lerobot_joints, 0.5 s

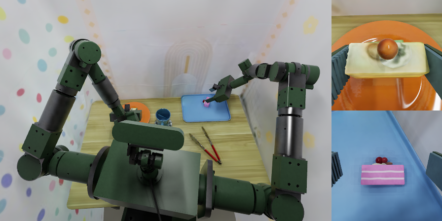R joints 22 89 88 64 -131 -52 68, 605 -215 83, 14 57 -81, 97 -23 0, 86. L joints 146 -108 49 124 -60 -65 19, 410 238 84, 71 14 -69, 19 -98 1, 66. Camera -122 -66 949, 55 10 -83, 17 -99 0
{"right_j1.pos": 22.5, "right_j2.pos": 88.6, "right_j3.pos": 88.0, "right_j4.pos": 64.5, "right_j5.pos": -131.1, "right_j6.pos": -51.8, "right_j7.pos": 68.5, "right_grip.pos": 100, "left_j1.pos": 145.7, "left_j2.pos": -107.9, "left_j3.pos": 48.9, "left_j4.pos": 124.2, "left_j5.pos": -59.7, "left_j6.pos": -65.1, "left_j7.pos": 18.7, "left_grip.pos": 76}

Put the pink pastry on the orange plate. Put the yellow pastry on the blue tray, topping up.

{"right_j1.pos": 18.9, "right_j2.pos": 89.3, "right_j3.pos": 87.6, "right_j4.pos": 63.1, "right_j5.pos": -130.5, "right_j6.pos": -50.0, "right_j7.pos": 68.2, "right_grip.pos": 100, "left_j1.pos": 146.0, "left_j2.pos": -107.9, "left_j3.pos": 49.3, "left_j4.pos": 124.2, "left_j5.pos": -59.4, "left_j6.pos": -65.2, "left_j7.pos": 18.5, "left_grip.pos": 53}
